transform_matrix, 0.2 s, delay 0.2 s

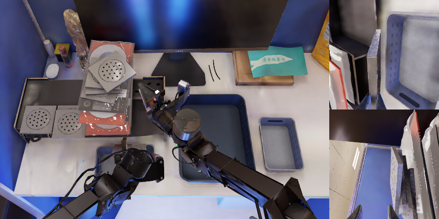R 478 13 304, 85 53 7, 10 -3 -99, 26. L 344 71 156, 70 -6 -71, -71 6 -70, 9. Camera -7 3 1005, 51 -5 -86, -11 -99 0
right matrix: 0.523 0.104 0.846 0.478 -0.849 -0.027 0.528 0.013 0.078 -0.994 0.074 0.304; gripper: 0.026
left matrix: -0.079 -0.708 0.702 0.344 -0.997 0.056 -0.056 0.071 0.000 -0.704 -0.710 0.156; gripper: 0.009

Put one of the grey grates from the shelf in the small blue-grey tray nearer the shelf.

right matrix: 0.524 0.112 0.844 0.484 -0.849 -0.008 0.528 0.020 0.066 -0.994 0.091 0.303
left matrix: -0.079 -0.708 0.702 0.345 -0.997 0.057 -0.055 0.071 -0.001 -0.704 -0.710 0.147; gripper: 0.000
